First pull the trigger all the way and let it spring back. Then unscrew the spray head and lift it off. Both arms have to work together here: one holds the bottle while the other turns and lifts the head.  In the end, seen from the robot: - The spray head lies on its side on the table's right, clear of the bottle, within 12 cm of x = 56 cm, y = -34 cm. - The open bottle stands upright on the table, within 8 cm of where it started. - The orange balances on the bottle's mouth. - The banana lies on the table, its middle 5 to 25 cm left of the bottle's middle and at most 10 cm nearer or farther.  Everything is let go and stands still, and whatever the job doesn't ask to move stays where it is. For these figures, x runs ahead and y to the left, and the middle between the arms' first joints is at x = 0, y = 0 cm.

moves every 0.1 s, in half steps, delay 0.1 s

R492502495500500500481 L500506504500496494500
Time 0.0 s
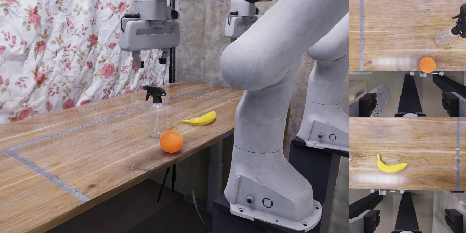C518 R563535571501600502561498579079e652450497 L483537472500600499564501577079e573450401

R485504491500498500482 L497510508503490488500
R462510479 L492524521506478472500
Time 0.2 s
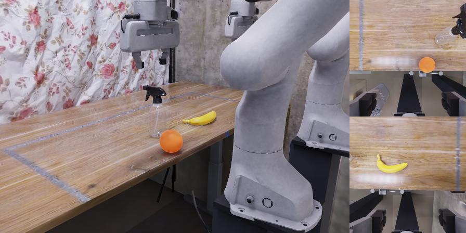C518 R563535570501600502560498580059e652450497 L483538473502600499563499578079e572449402

R446516473500496500506 L489532531509470463500
R425522464498494500500 L487542541510464453500
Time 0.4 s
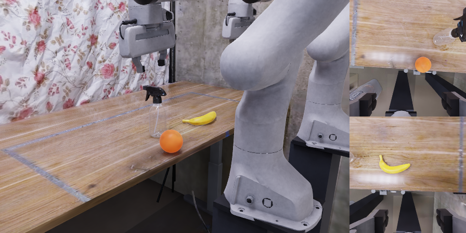C518 R559536568501600502560498580059e650449498 L483540475513599503554491583079e566447405

R415524457498494500500 L486544545512460451500
R408524452498494500500 L486542545512458447500
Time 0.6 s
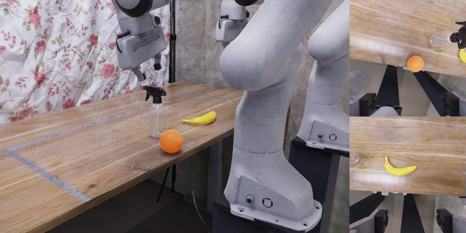C518 R554538565501600502558498581059e647448501 L482544477525597507544482588079e559445410

R410524452500494500500 L484544545512458447500
R411524455500494502500 L484542545512460449500
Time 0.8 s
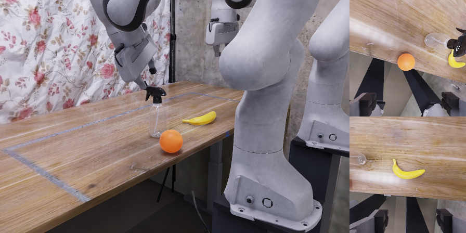C518 R542541559501600502555498583059e640445506 L481550483545587519519470593079e546443419

R409524454500494502500 L484544545514458449500
R408524452498492500500 L486542545514458449500
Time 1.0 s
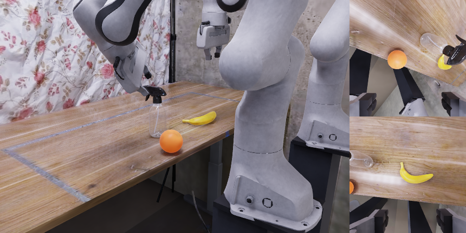C518 R533544554500600502553498585059e633444509 L479554487556577531498464593079e536444425

R409524454498492500500 L482544543514458449500
R409524456498494500500 L482544545512460449500
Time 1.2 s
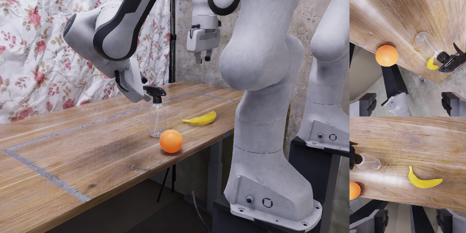C518 R526545550500600501551499586059e627443512 L479558490562567541482462591079e529446430

R411524455500494500500 L482544545512458449500
R410524452500494500500 L480544545514458449500
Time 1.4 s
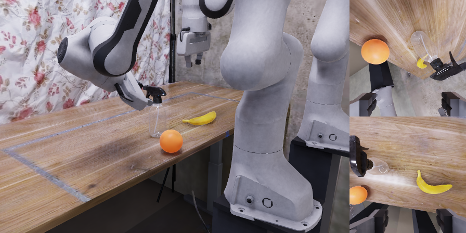C518 R514549544500600500548500587059e618444516 L477564496567549556456465583079e518450438

R407524454500494500500 L480542543514456449500
R413524457500494500500 L480544543512458449500
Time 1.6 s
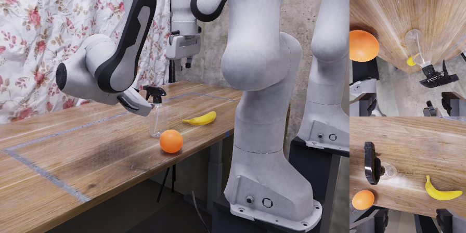C518 R505551539500600500546500589059e610445520 L475568500564533569437471572079e510455442

R415524459500494500500 L482544545512458451500
R431518466500494500500 L483538541512464457500
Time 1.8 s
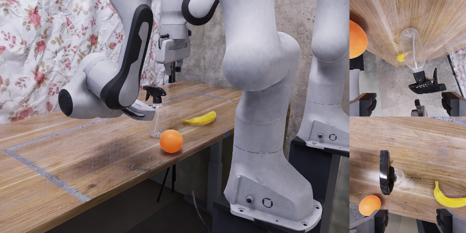C518 R496554534500600500544500590059e602447523 L473573504557519580422482560079e503461446

R444514473 L485534533511468463500
R465508483502498498500 L488522521506480474500
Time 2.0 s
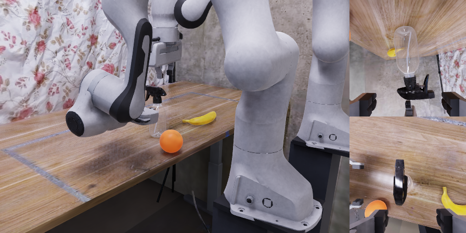C518 R490555531499600499542501591059e596450525 L472577508548507587413492549079e497466448

R477506488 L491514513503488484500
R490502495 L493504507500496494500
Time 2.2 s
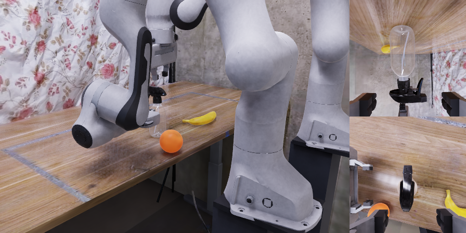C518 R486556529500600500542500591059e593451526 L471579510543502590410499543079e495469449

L496500504
hold
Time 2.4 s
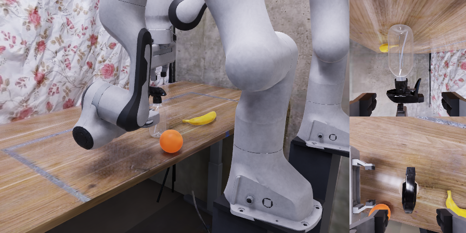C518 R486556528500600500542500591059e592451526 L471579510542501591409500542079e494469449

hold
R498512500500502500500
R494524500500506500500
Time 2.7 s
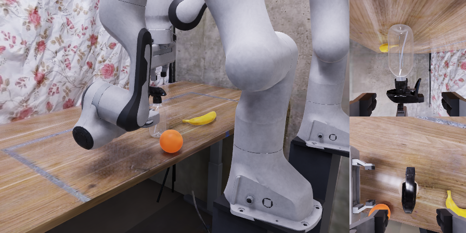C518 R486556528500600500542500591059e592451526 L471579510542501591409500542079e494469449

R490548499500508500491
R488562499500510500491
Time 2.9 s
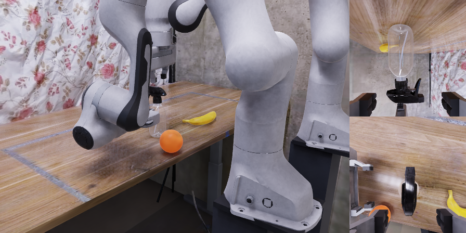C518 R485559528500600500544500590056e590452527 L471579510542501591409500542079e494469449

R492560499
R494550500500500502506
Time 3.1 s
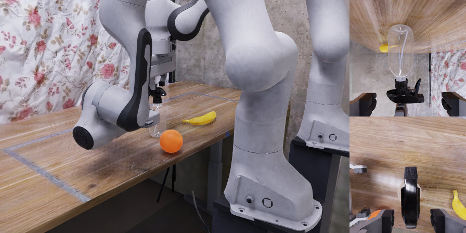C518 R484566528501600500547500588046e587454528 L471579510542501591409500542079e494469449

R498530500 L505500510
R500520500 L510498523500502500500
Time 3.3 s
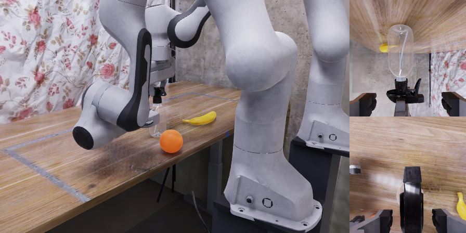C518 R484571528500600500547500588048e584456529 L471579511542501591409500542079e494469449

R500508500500500500472 L522496550500506500500
R498504500500500500472 L528492569500508500500
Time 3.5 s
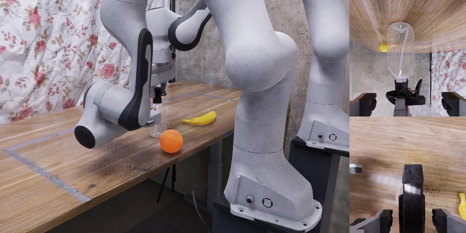C518 R484572528500600500547500588042e583456529 L472579514543500590410500543079e495469450

R498502500500500500484 L530494573500508500500
R498502500500500500491 L529496565
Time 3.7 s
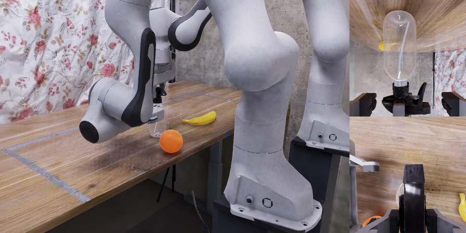C518 R484572528500600500547500588029e583457529 L476578521546500589411500546079e496469452

R500502500500500500491 L522498546
R500502498500500500491 L521500540
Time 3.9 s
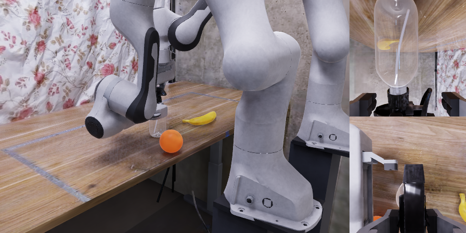C518 R484572528500600500547500588029e583457529 L478578527547500588412500547079e497469455

L514500527
L508500519
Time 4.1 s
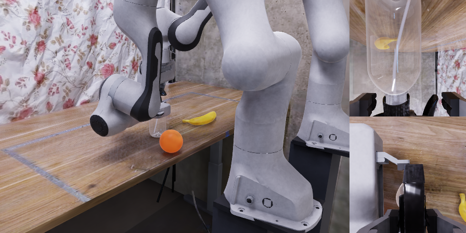C518 R484572528500600500547500588029e583457529 L481578531547500588412500547079e498469456

L504500504500500500495
L506500498500500500495
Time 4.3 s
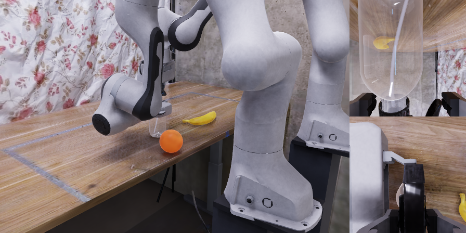C518 R484572528500600500547500588029e583457529 L481578532547500588412500547079e498469456

L508500497500500500486
L510500495500500500492
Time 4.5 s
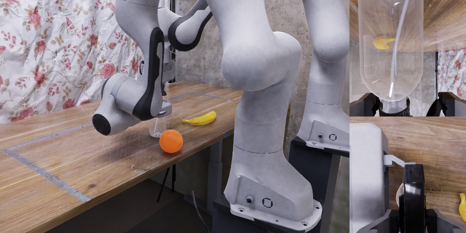C518 R484572528500600500547500588029e583457529 L482578532547500588412500547069e498469456

L508498497500500500478
L502498498500500500491
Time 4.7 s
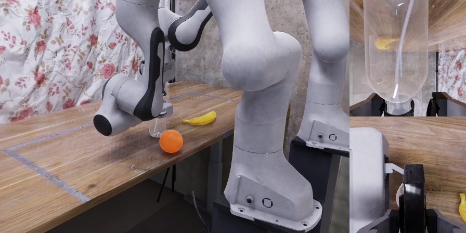C518 R484572528500600500547500588029e583457529 L482578532547500588412500547055e498469456

L500496500500500500492
L502498500
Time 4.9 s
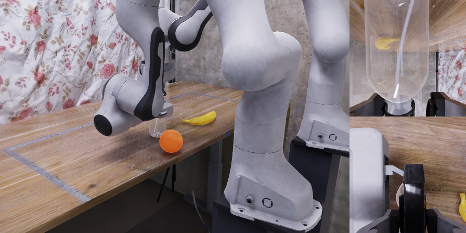C518 R484572528500600500547500588029e583457529 L483578532547500588412500547052e498469456

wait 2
L500498500500500500506
L500498500
L502498500
L502498500
L500498500
L500498500
L500498500
L500498500
L502498500
L502498500
L496498502500500500514
L492498505500500500507
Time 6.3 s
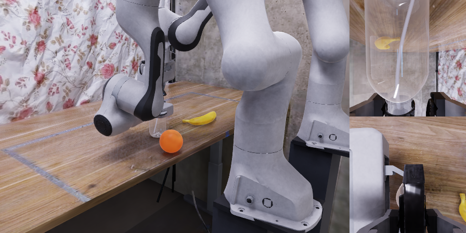C518 R484572528500600500547500588029e583457529 L482578532547500588412500547053e498469456

L492498505500500500523
L496500502500500500514
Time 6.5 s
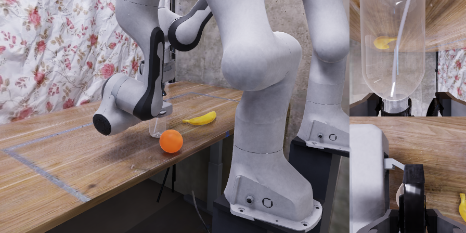C518 R484572528500600500547500588029e583457529 L482577532547500588412500547065e498469456

L495502492498500500511
L490502481
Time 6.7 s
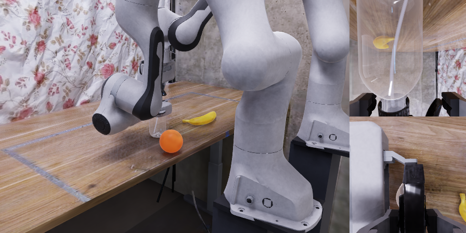C518 R484572528500600500547500588029e583457529 L481577532547500588412500547078e498469456

L487512465492494503500
L488520455483488507500
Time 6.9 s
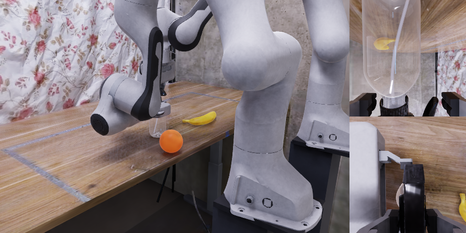C518 R484572528500600500547500588029e583457529 L480578530547502588411500547078e498469456

L503534464471480512500
L517540483465474513500
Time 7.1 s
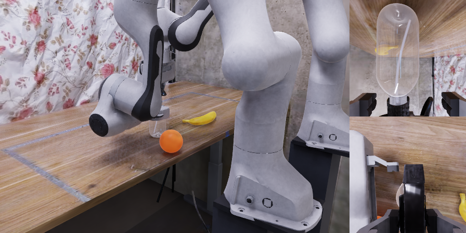C518 R484572528500600500547500588029e583457529 L478581525542510590409501542078e500467454

L528546502463474515500
L528548506465474515500
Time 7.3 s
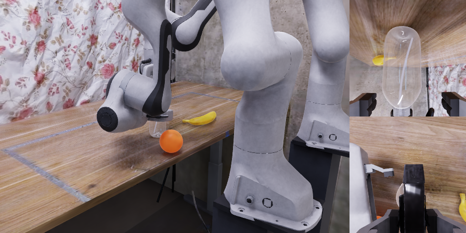C518 R484572528500600500547500588029e583457529 L480586524532524592406501533078e504464454

L514536519477484508500
L511524531492492503500
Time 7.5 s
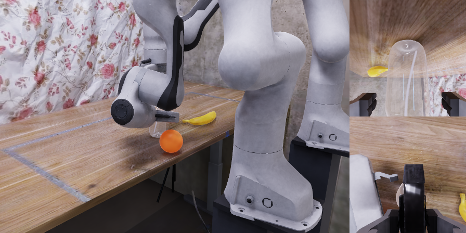C518 R484572528500600500547500588029e583457529 L483591525524536590403500525078e508462456

L504514530
L501514518
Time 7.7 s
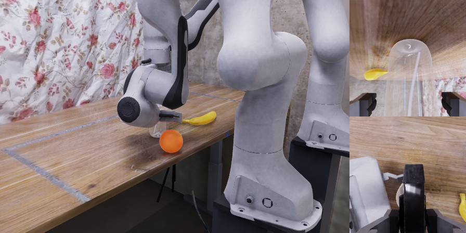C518 R484572528500600500547500588029e583457529 L484592528522537590403500523078e509462458

L502504506500500500473
L500500502500500500473
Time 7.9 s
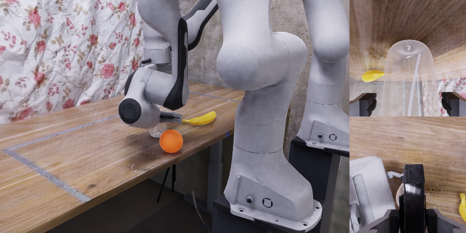C518 R484572528500600500547500588029e583457529 L484593530522537590403500523071e508463459

L500502500498500500489
L500502500500500500492
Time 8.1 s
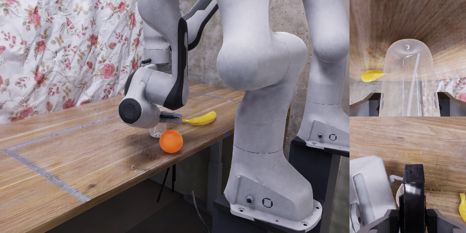C518 R484572528500600500547500588029e583457529 L484593530521537590403500523060e508463459

L500502500500500500492
L500500500500500500492
R500500500500484500490
R500500500500468500490
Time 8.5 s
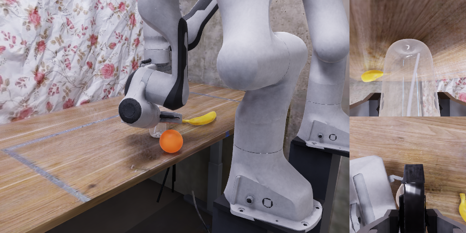C518 R484572528500600500545500589029e583457529 L484593530521537590403500523060e508463459

R500500502500442500490
R500500502500420500490
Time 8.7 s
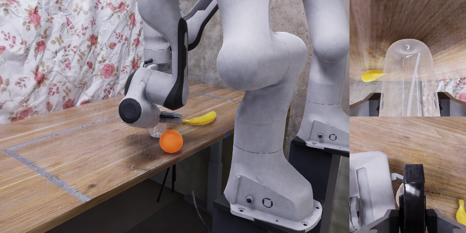C518 R484572528500600500530500595029e583457529 L484593530521537590403500523060e508463459

R500500502498408500490
R500500502498404500490
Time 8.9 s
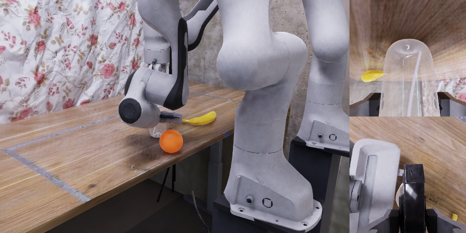C518 R484572528500600500498500600029e583457531 L484593530521537590403500523060e508463459

R500498500500404500490
R500498500500404500490
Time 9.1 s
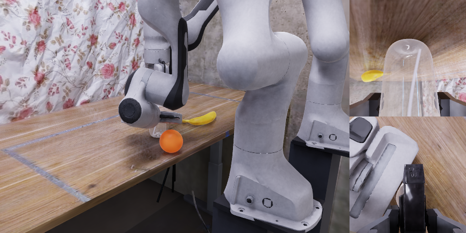C518 R484572529500600500462500593029e584457532 L484593530521537590403500523060e508463459

R500494500500414500490
R498490500498424498490
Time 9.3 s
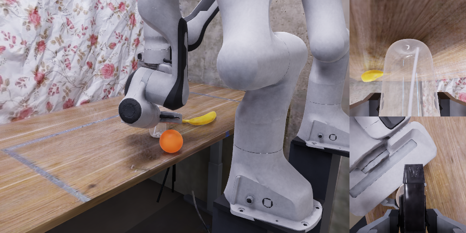C518 R484572529500600500433499574029e584457533 L484593530521537590403500523060e508463459

R500482500500442498490
R500474500498460498490
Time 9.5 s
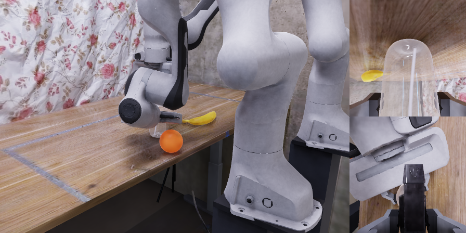C518 R484571529500600500416500554029e584457534 L484593530521537590403500523060e508463459

R500470500500474500490
R500472500500482500490
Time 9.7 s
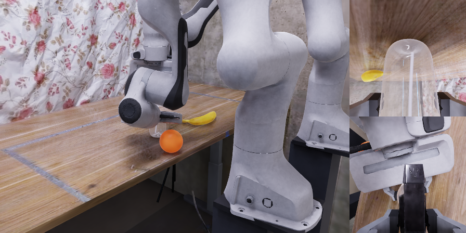C518 R484569529500600500410500543029e585457535 L484593530521537590403500523060e508463459

R500484500500492500490
R500492500
